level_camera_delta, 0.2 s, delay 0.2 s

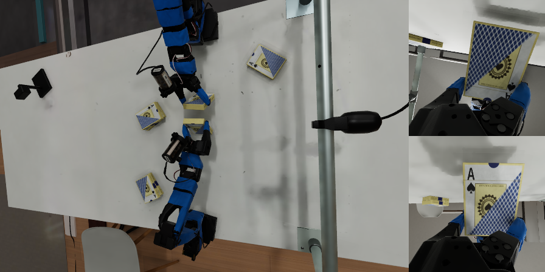R -257 561 48, -6 51 -86, 100 0 -7, 65. L -228 566 -10, 9 42 90, -99 17 2, 67. Camera 645, -36 93 -7, 93 36 0

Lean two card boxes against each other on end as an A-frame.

R500496498498500500459 L500487504505500499459
